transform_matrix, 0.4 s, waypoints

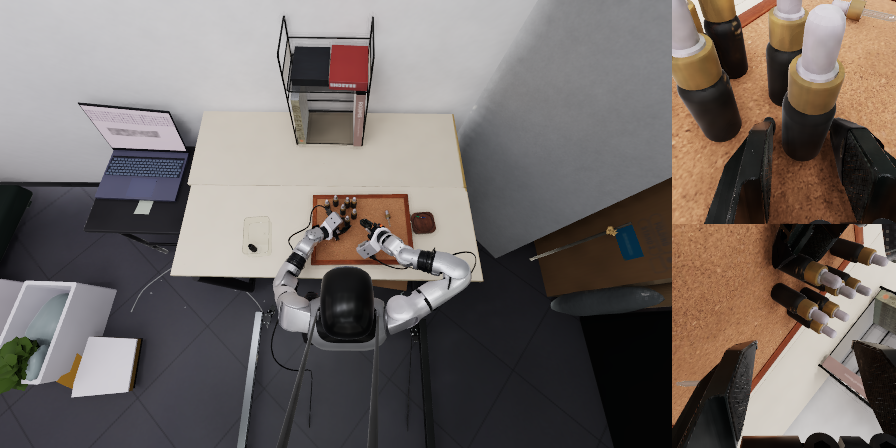R 311 -73 130, 60 40 -69, 39 61 69, 56. L 364 -3 29, 51 -76 -40, -82 -57 3, 32. Camera -28 23 1045, 36 2 -93, 1 -100 -1
right matrix: -0.701 0.388 0.598 0.311 0.681 0.612 0.401 -0.073 -0.211 0.689 -0.694 0.130; gripper: 0.056
left matrix: 0.251 -0.824 0.509 0.364 -0.316 -0.566 -0.761 -0.003 0.915 0.030 -0.402 0.029; gripper: 0.032

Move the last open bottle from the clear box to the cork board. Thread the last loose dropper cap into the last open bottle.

right matrix: -0.433 0.624 0.651 0.335 0.892 0.189 0.411 -0.097 0.133 0.758 -0.638 0.127; gripper: 0.057
left matrix: 0.242 -0.829 0.504 0.341 -0.335 -0.559 -0.758 0.028 0.911 0.014 -0.413 0.053; gripper: 0.033
